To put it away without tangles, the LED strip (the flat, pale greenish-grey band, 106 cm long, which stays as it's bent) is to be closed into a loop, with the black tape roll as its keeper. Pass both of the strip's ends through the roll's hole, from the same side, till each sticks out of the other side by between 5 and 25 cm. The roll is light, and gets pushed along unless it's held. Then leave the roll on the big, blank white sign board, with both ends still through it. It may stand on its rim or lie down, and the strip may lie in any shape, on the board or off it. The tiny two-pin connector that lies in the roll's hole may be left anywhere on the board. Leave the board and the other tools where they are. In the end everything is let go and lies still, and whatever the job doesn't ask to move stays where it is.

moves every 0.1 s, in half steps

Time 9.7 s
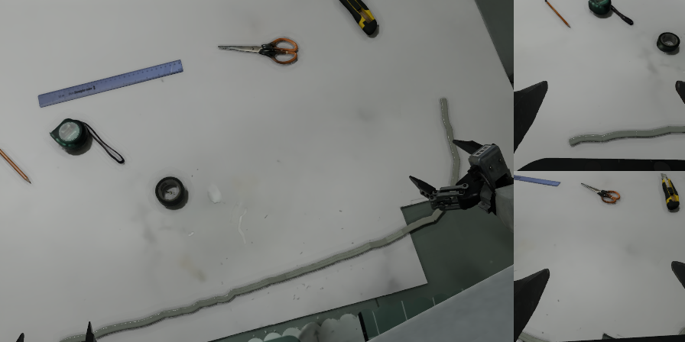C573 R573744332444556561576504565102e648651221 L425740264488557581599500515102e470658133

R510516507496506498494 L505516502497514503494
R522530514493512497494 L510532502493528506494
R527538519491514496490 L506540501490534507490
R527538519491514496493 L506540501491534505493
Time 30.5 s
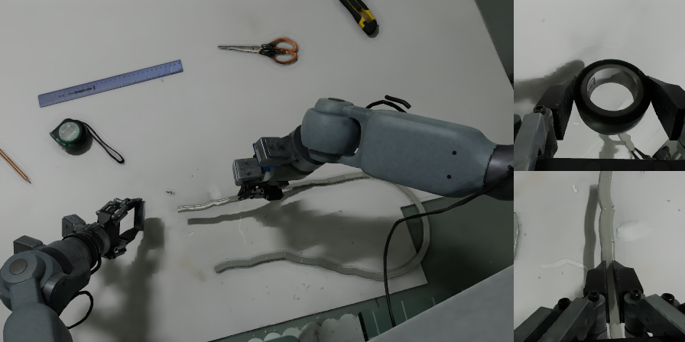C573 R492786327449585484475503597006e601683301 L441784321535575556510437577058e445694202

R483494488500504500494 L496512494489486484490e470486508
R481492485 L491516491489486486490e461482509
R488494488 L491512491494496495490
R492496494 L496512494494496493490
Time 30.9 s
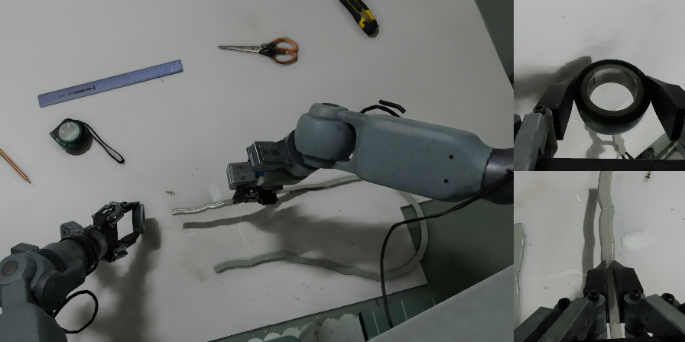C573 R490785325449585485476503597006e600683301 L440787319537575554499442581058e441692203

R490496493 L497512497493492490490
R487494490 L494512499493490490490e476488514
R487494490 L496514498493490490490e470484513
R487496490 L493518492491494491490
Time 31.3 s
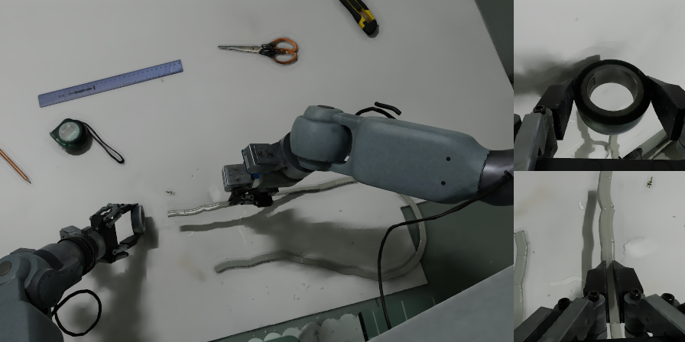C573 R488784324449585485476503597006e600684300 L439789319539575553489446584058e438690205

R492498494 L495512496494496495490
R497500497 L497504501
hold
hold
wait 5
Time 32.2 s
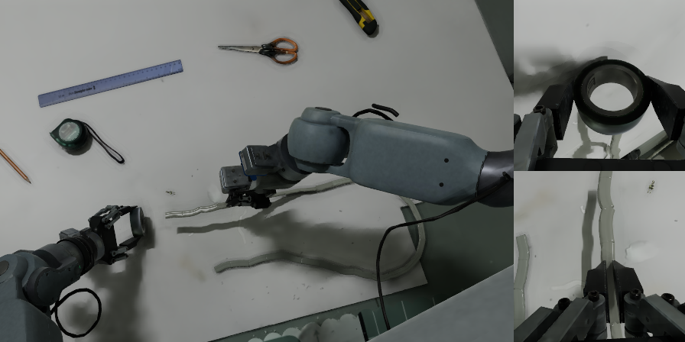C573 R487784323449585485476503597006e598684300 L438790319540575552488448584058e438690207

R480506495
R462514492
R452516489
R456516496
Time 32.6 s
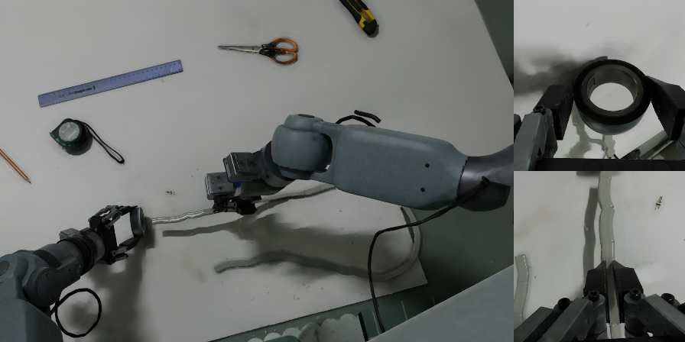C573 R479786321449584484476503597006e593686300 L438790319540575552487448584058e438690207

R461512498
R463506499
R462504501
R461504500
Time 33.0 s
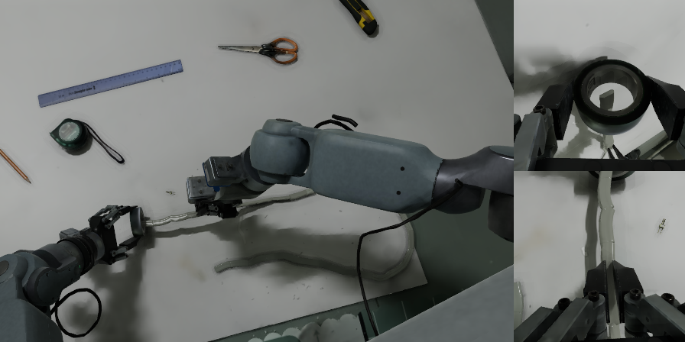C573 R471788319449584485476503597006e584688299 L438790319540575552487448584058e438690207

R449510497
R439514494
R437516494
R448516499
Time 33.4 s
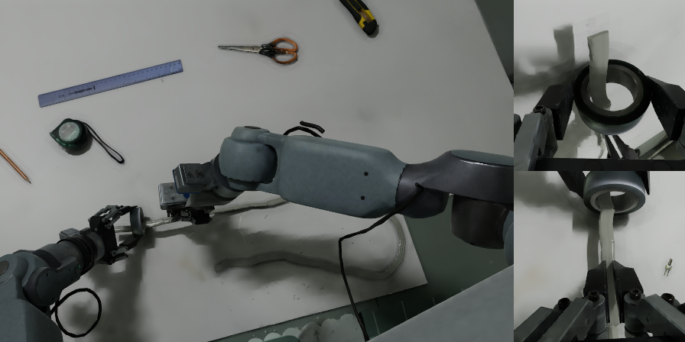C573 R459790317449584484476503597006e573689298 L438790319540575552487448584058e438690207

R462516502
R480510504
R483506503
R479506502
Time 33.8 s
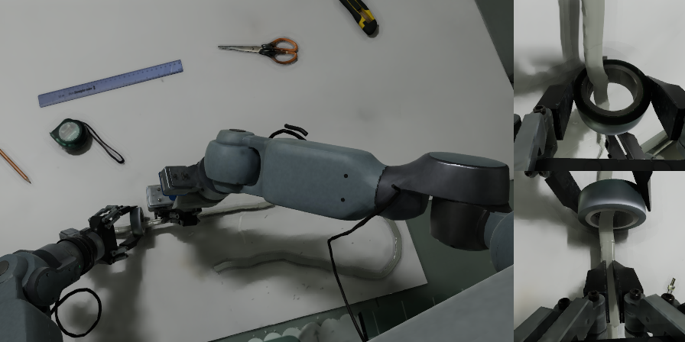C573 R454792317449585485476503597006e566689298 L438790319540575552487448584058e438690207

R476504500e474490510
R482504501e479488513
R489506506
R486506502
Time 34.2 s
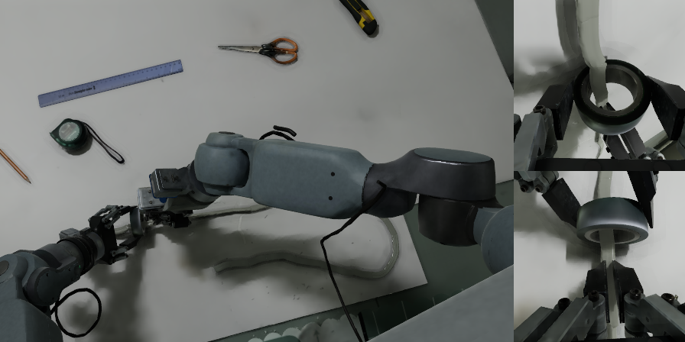C573 R450793316449585485476503597006e562687299 L438790319540575552487448584058e438690207

R484504502
R486502502
R490502502
R496500505
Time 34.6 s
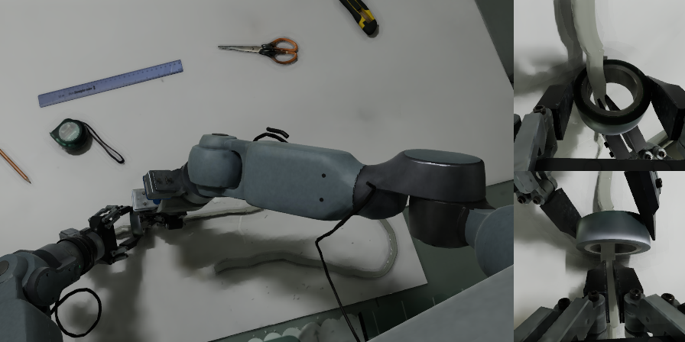C573 R448793316449585485476503597006e559687298 L438790319540575552487448584058e438690207

R498500504e500492511
R500500504e500492511
R501500507
R501500507
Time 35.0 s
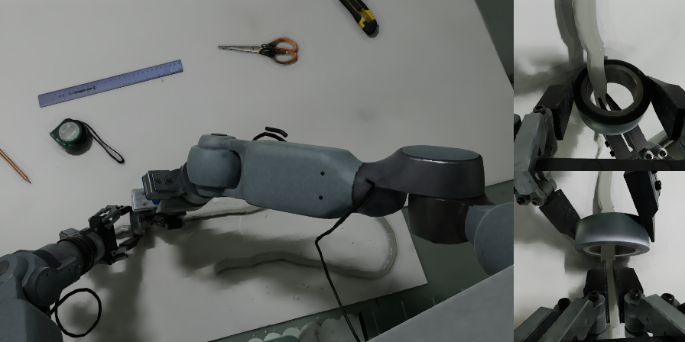C573 R448793316449585485476503597006e559686299 L438790319540575552487448584058e438690207

hold
hold
hold
hold
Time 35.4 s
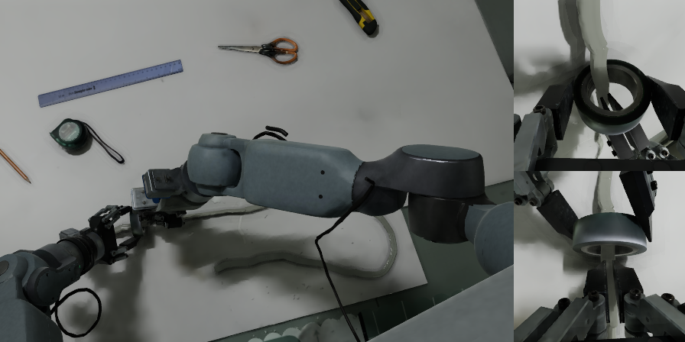C573 R448793316449585485476503597006e559686300 L438790319540575552487448584058e438690207

hold
hold
R500500500500502500521
R500500500500502500521
R501500498500500500516
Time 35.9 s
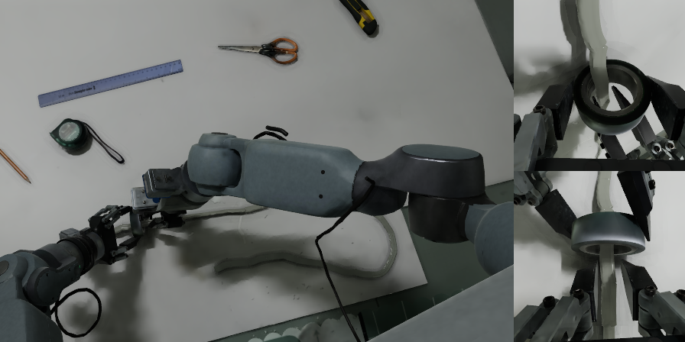C573 R448793317449585485477503597023e559686300 L438790319540575552487448584058e438690207

R501500498500500500505
hold
hold
hold
